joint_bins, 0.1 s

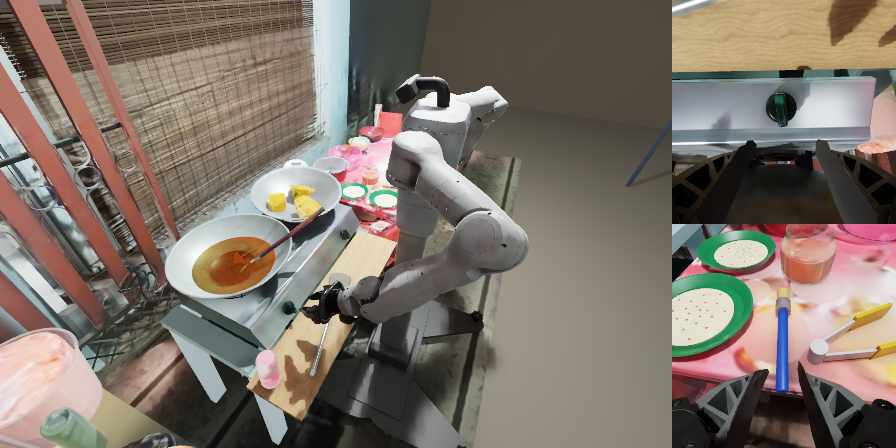R joints 1 32 -66 -77 66 -31 29, 93 -559 268, 70 9 -71, 12 -99 -1, 31. L joints -5 48 61 -114 131 13 6, 201 420 329, 82 -4 -58, 6 100 1, 56. Camera -119 907 1103, 33 -71 -62, -91 -42 0

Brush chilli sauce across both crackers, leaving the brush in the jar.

135 127 122 131 128 128 127 92 128 128 128 128 128 128 128 172
